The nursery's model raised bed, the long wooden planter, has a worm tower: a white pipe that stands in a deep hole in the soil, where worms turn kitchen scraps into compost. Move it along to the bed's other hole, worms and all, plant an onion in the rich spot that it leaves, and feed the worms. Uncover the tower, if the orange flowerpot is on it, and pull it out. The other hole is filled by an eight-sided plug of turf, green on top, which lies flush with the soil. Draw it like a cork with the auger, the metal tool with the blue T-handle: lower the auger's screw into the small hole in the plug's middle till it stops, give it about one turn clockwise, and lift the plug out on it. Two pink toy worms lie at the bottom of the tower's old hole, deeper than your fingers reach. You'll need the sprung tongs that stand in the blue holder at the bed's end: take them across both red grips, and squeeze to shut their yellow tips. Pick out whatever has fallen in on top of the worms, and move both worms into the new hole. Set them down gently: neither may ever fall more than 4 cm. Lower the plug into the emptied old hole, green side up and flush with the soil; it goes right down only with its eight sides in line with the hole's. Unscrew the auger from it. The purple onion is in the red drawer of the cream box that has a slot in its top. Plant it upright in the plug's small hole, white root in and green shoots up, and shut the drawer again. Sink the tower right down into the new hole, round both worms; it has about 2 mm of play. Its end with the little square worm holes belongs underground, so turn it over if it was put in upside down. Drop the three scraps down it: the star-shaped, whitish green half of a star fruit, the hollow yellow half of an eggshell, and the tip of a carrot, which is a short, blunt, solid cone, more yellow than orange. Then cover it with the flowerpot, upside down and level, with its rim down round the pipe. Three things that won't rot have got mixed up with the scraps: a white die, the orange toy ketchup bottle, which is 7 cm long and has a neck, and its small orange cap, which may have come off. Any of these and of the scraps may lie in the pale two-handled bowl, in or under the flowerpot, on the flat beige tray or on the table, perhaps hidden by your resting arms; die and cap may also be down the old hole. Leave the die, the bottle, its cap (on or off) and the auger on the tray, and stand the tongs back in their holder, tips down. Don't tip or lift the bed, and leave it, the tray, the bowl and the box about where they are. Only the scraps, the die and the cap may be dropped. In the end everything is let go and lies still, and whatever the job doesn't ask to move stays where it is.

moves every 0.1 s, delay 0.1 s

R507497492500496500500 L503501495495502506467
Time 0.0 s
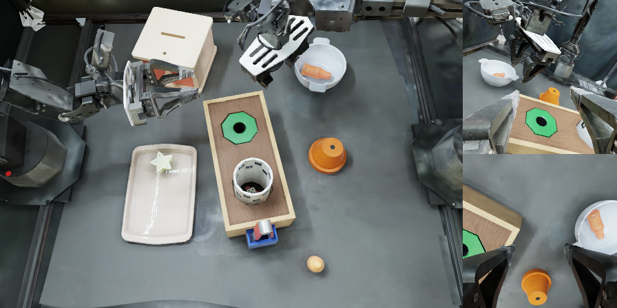C569 R517644350504599510425510435059 L480624334598499520518460410059

R515495484499492500500 L506502489491504511467
R529484468498485501500 L511500482485505518480
R539476452498479502500 L515498476482506523500
R548472440497474502500 L516498472481505528500
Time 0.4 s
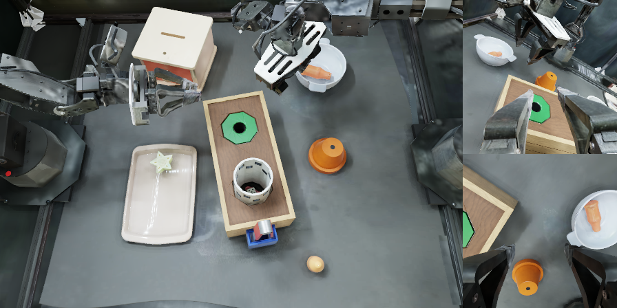C569 R525643344506599509433511427059 L482628330597520515523451416027

R552473436497471502500 L516497472482504530500
R556474437496468502500 L514496475485502527500
R557476437496466501500 L513495477487501523500
R557477437496463500500 L514497476488499526500
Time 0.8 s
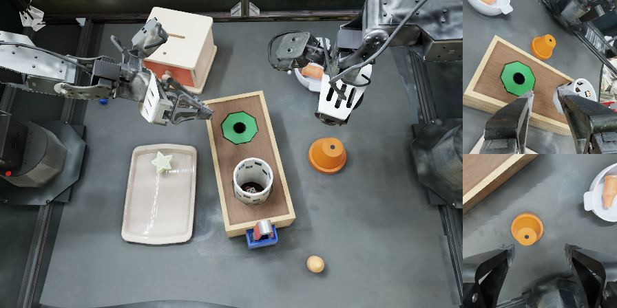C569 R543634322501600506464506407059 L486630321583555504539445426026

R558478438497460499500 L516498473488498531500
R554481442497460499500 L516499471490497533500
R549483448497461499500 L516497472493496533500
R536489462497470499500 L516495473495495531500
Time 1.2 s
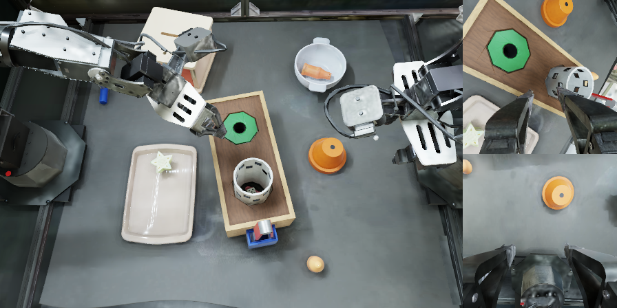C569 R562626301499600503511503401059 L490632312555583497562456436026

R525493474498478498500 L515495474497494530500
R513497486499489498500 L513494476499493528500
R506500492499495499500 L512495478501493526500
R502501496 L510493481502494521500
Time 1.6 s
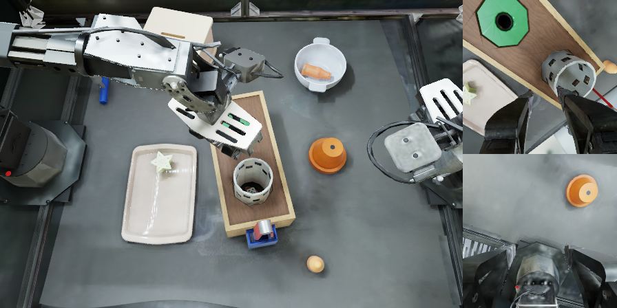C569 R569623293499600501534501406059 L495634303519598497580482443026

R501501497 L508492484502495517500
R501502496 L506490491502497509500
R500502496 L503490497
R501502497 L502489500
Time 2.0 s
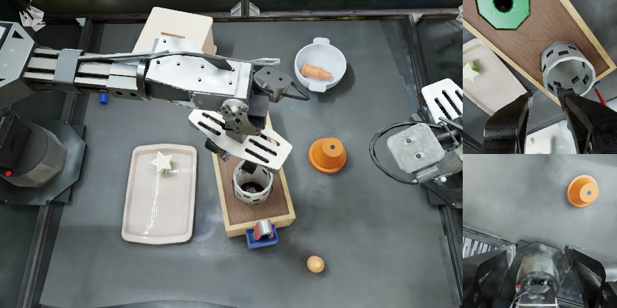C569 R570623293498600501534501406059 L496635298498600500585501447026

R500502497 L502488499499500497500
R500502497 L502489499500500497500
R500502496 L502489500500500497500
R500502496 L502490500
R501502496 L502489499500500497500
R500502497 L502490500
R500501496 L502489499499500497500
R500502497 L502488500500500497500
R500502496 L502489499500500497500
R500501496 L502490499
R500502497 L502489499499500497500
R500502496 L502499498499499497500
R500502496 L503509497499498496500
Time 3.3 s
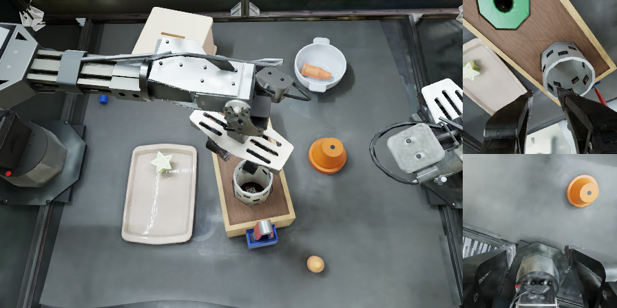C569 R570623293499600501534501406059 L497635298498600500585502447026

R501502497 L502516498499498497500
R500501496 L500518499
R500502496 L500508500
R500501496 L500499500
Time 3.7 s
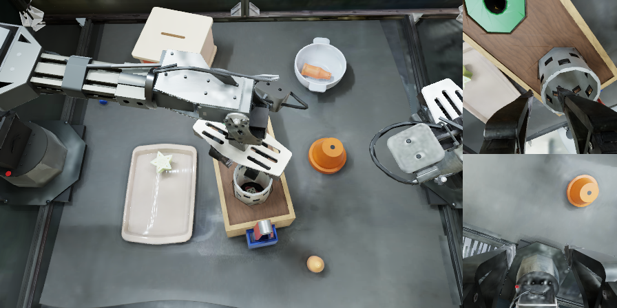C569 R570623293499600501534501406059 L497643298500600500586500449026

R500502496 L500494500
R500502496 L500493500
R500502496 L500493500
R501502496 L500492499
R500502496 L500493500
R500501497 L500493499
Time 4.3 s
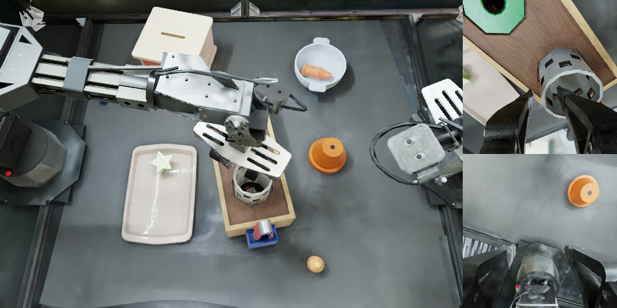C569 R570623293499600500535501406059 L497643298500600499586500449026

R500502497 L500493499
R500502497 L499493500
R500501497 L500493500
R500502497 L500493500
R500501498 L500493500
R500502498 L500493500
R500502498 L500492500
R500501498 L500493500
R500502498 L500493499
R494496499501499504470 L500493500500499498473
R488492501501499510470 L501492499500499498473
R475480505501498521482 L501495499500500499487
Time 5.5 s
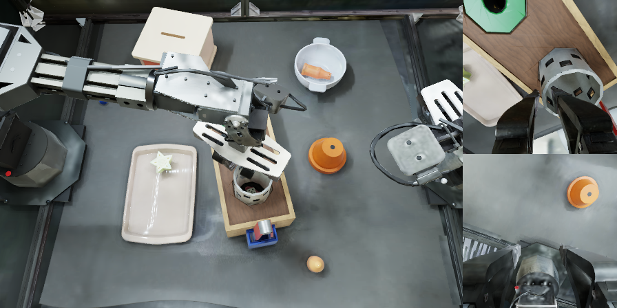C569 R569623293497600501535502406039 L497643298500600499586500449009

R466469507501498531500 L501495499500500499495
R457460509501498539500 L501495500500500498495
R452455509500497543500 L501495500500500498495
R451454511501497544500 L501495499
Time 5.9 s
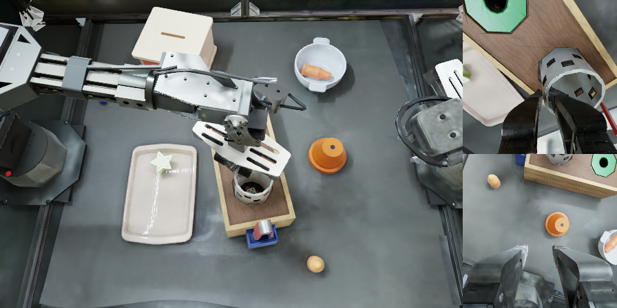C569 R557613296461592502535517408029 L497643298500600499586500450006

R450455512502497544500 L501494500
R454458511503497541500 L501482500
R458461512504497537500 L501471500
R469471509504498527500 L502453500
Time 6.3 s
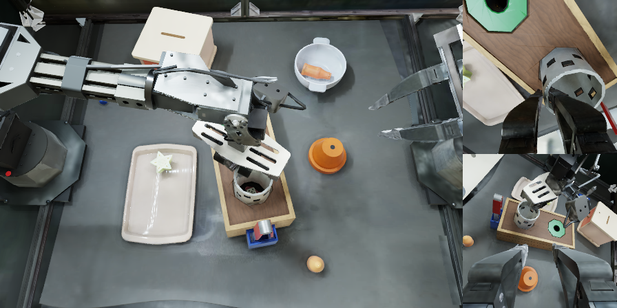C569 R541598300420560502526537411029 L497642298499600500586500450006

R477480507503499518500 L502442500
R488489504501499510500 L502439500500501497495
R494496502500500504500 L501441499500502497495
R497499502 L503458500498502489495
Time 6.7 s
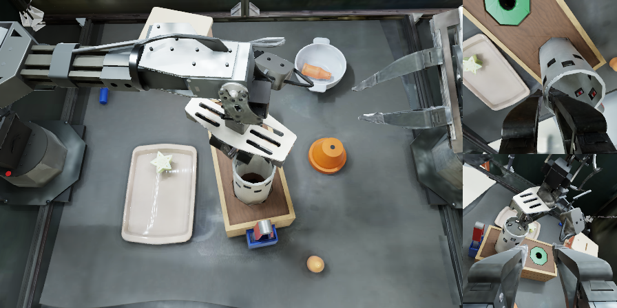C569 R535591302410543502519545413029 L497625298500600500586500450006

R498499501 L504477499496503482495
L506488500495503474495
L505492502495502471495
L506496504495501469495
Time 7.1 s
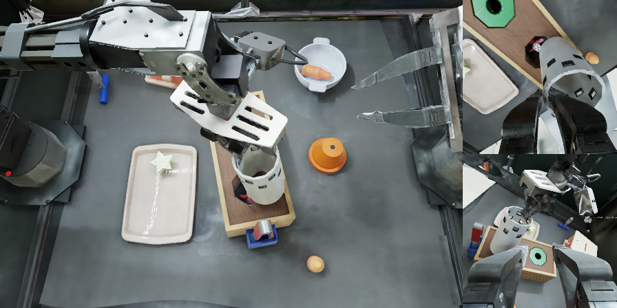C569 R535591302409542502519545413029 L498618297521598495583480448006

L506497505495500468495
L507497507495500466495
L507498506496499464495
L507498507497498462495
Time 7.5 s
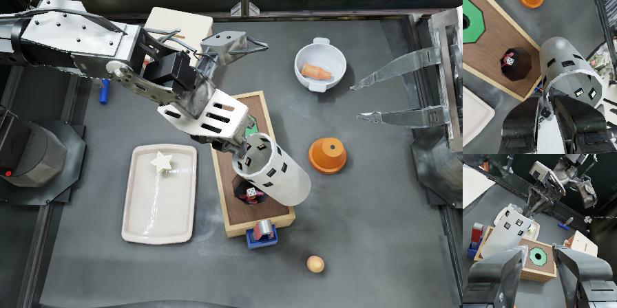C569 R534591302409542502519545413029 L499618297556582488568446450006

L507499506497498461495
L507498505498498462495
L507498506499498464495
L505498504500498473495
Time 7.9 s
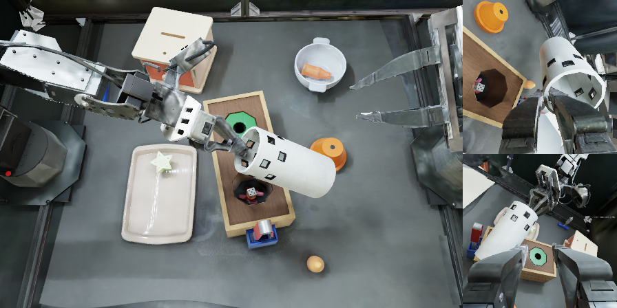C569 R534591302409542502519545413029 L501618298586549486539419455006

L504498501501499480495
L504499500502500478495
L505501500502499474495
L505504501503497470495
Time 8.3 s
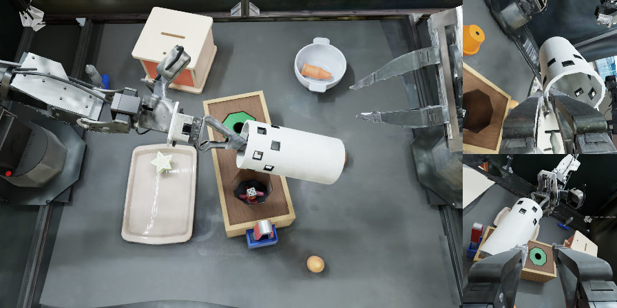C569 R534591302409542502519545413029 L502616299597521488515411457006

L504505501504496469495
L503504501505495467495
L502504501506494467495
L501505501505494471495
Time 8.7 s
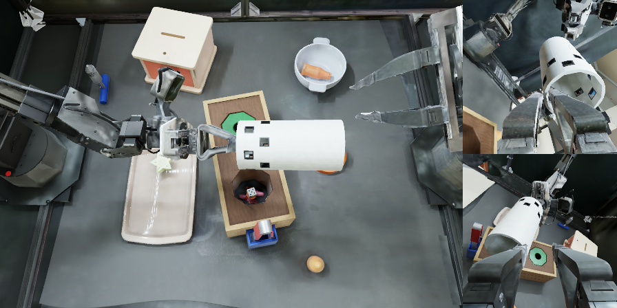C569 R534591302409542502519545413029 L504616300598483493482412456006

L500504502504494475495
L501503501503496485495
L502501499503498492495
L502501499502499497495
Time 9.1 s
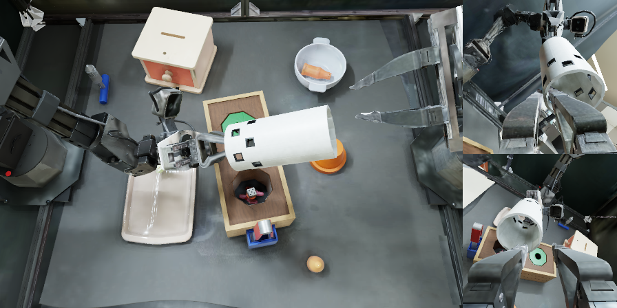C569 R534591302409542502519545413029 L503617300591459497463420452006

L502501499
L502501499
L501501499
L502502499
L502502499
L502502499
L502502499
L502501499
L502502499
L501501499
R493501500 L502502499
R486500500 L502502498
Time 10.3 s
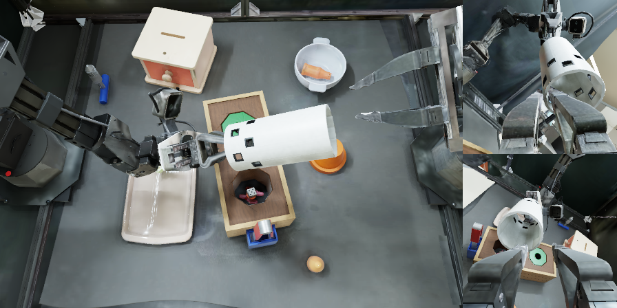C569 R534591302409542502519545413029 L503617300591458498462421452006

R480504501
R478506501 L501502499
R480507501 L501502499
R483507501
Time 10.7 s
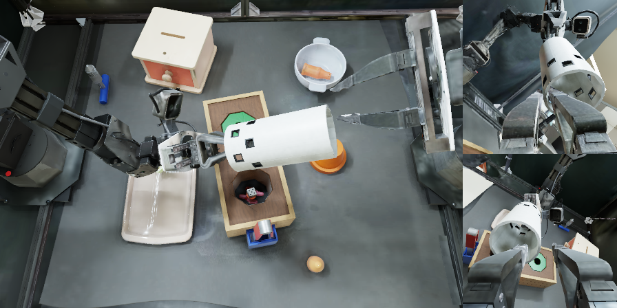C569 R528593302409542502519545413029 L503617300591458498462421452006

R490504501
R496502501 L502502500
hold
hold
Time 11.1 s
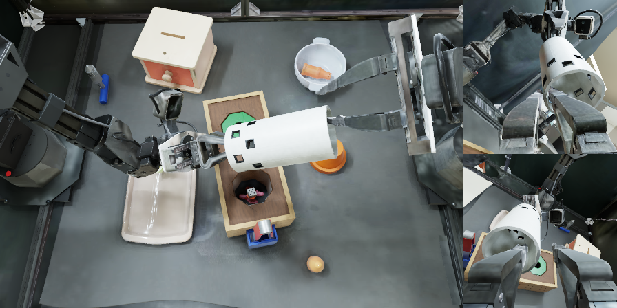C569 R524594302409542502519545413029 L503618300591458498462421451006

hold
hold
hold
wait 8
R500500500500500500472
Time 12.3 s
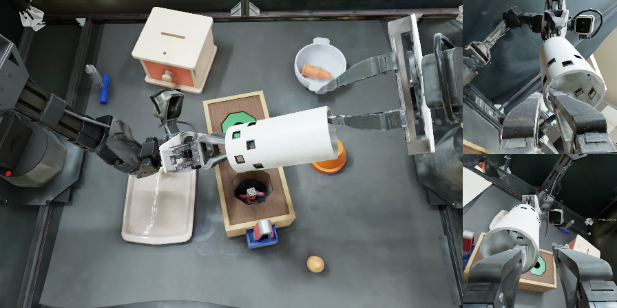C569 R524594302409542502519545413029 L504618300590457498462422451006

R500501500500500500472
R500500500500500500486
hold
hold
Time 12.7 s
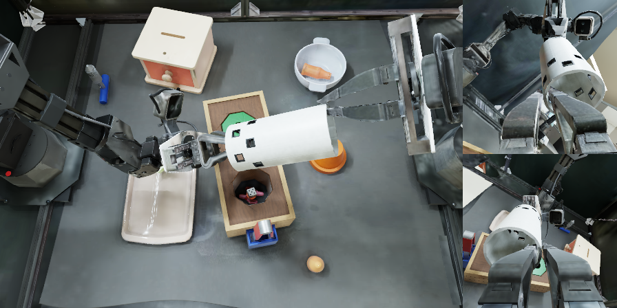C569 R524594302409542502519545413005 L504618301590457498462422451006

L500500498
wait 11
L500500499500500500521
L499500499500500500521
L499499501500500500515
L499499505
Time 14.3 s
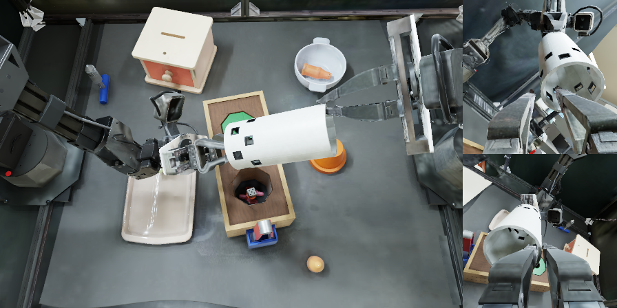C569 R524594302409542503519545413005 L504618298591458496461422451024

L500498508
L500497508
L499498508
L499498509499497499500
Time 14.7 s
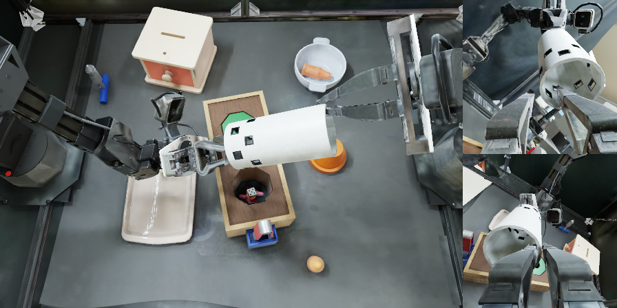C569 R524594302409542503519545413005 L504618298591458495461422451025

L499498509499497499500
L490501509500497499500
L480506508
L466510507502498503500
L456513507504499508500
L458508506507500514500
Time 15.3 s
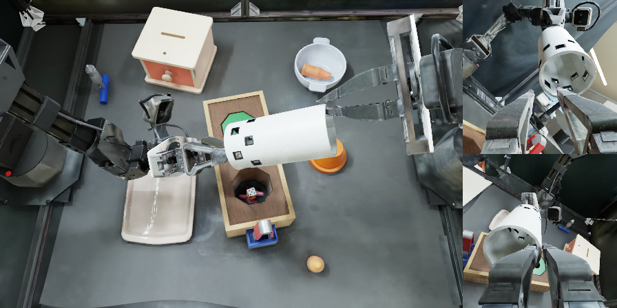C569 R524594302409542503519545413005 L496621298592461494463422450025

L465503505509501519500
R506506498499501496497 L470501504511502522500
R512513496498502491497 L473502505511502523500
R524527490496502480497 L474503505511501523500
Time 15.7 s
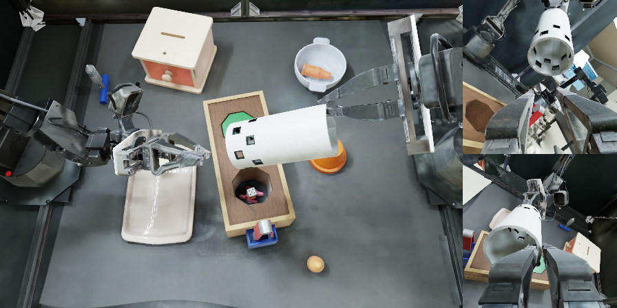C569 R525596303411545503519544412005 L485621297598483486478422441025

R534537486495503472497 L474505507511500523500
R544546482495504464497 L478506507509500520500
R549552480495504459497 L482507506506500517500
R552555479496503456497 L491505505503500511500
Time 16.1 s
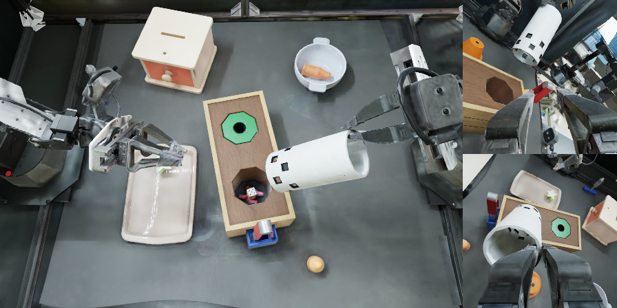C569 R538610298432573503527529408004 L476622297598509483495428431025

R552556480497504455497 L498502505501499505500
R550551481498503457497 L502500506
R547548482499503459497 L503499506
R532542487500502472497 L504498506499497499500
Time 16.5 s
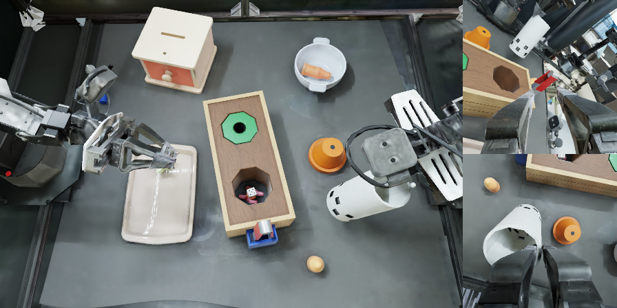C569 R555629292479598501532508406004 L474623297597517481498430429025

R520539491500501483497 L504499507499497500500
R512532496500500491497 L504499506499497500500
R507526498500499495497 L504500506
R504515499 L504499505
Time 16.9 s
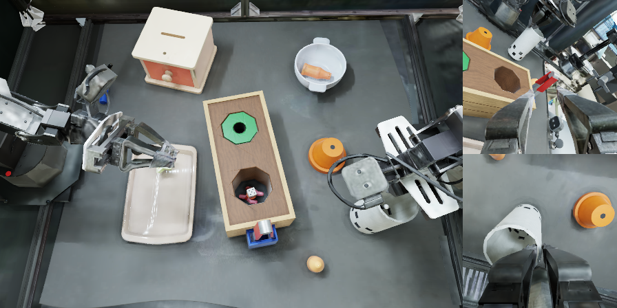C569 R561641289497600500531501405004 L474623297597517482499430429025

R504509500 L504499505
R504505500 L504499505
R504504500 L504499505
R504504501 L504498504
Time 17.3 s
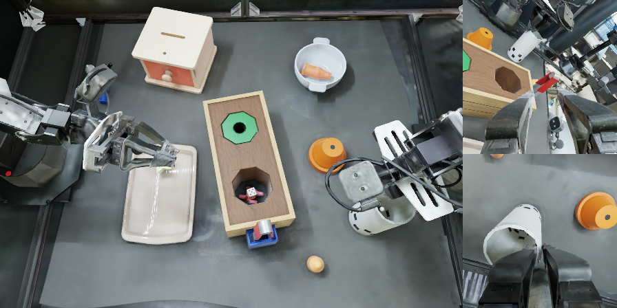C569 R561643288498600500530500405004 L474623297597517483500430429025

R504504500 L504499505
R504503500 L504499505
R504504500 L504499504
R504504500 L504498504
R504504501 L504500505
R504503500 L504498504
R504504500 L504498504
R504504500 L504498504
R504503501 L504499504
R503503501 L504498504
R504503501501499498523 L498501511499497503519
R504503500501499498523 L491503517501497507518
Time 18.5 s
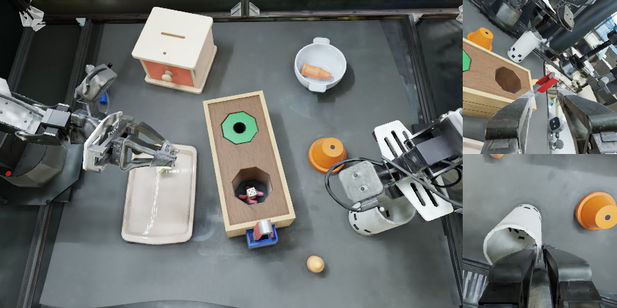C569 R561643288498600500530500405007 L473623297597517483500430429029

R503503500501499498516 L481509530502493514510
R504503500 L475512540503490518500
R504494501 L476512536502490518500
R504486501 L481509530501491515500
